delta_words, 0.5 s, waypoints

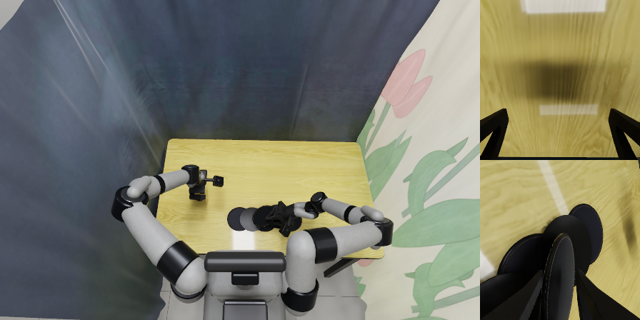R 114 1179 401, -75 66 -8, -63 -67 39, 28. L -194 1142 526, -1 100 1, 0 1 -100, 88. Camera 1249, -1 86 51, 100 1 0

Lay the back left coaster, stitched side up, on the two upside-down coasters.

R right 29 down 25 near 16 tipnear 1 tipright 2 open 17 L right 0 open 1
